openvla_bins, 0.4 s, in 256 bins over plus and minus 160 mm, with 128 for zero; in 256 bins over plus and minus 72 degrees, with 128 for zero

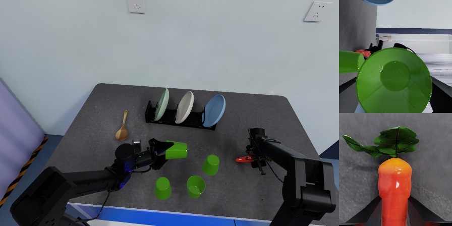R 421 228 863, 32 43 84, 8 87 -48, 29. L 5 149 698, 93 -25 29, 3 -71 -70, 73. Camera 798, 2 -69 -72

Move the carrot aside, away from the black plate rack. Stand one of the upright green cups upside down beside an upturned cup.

129 128 128 128 128 128 40 128 128 128 128 128 128 156
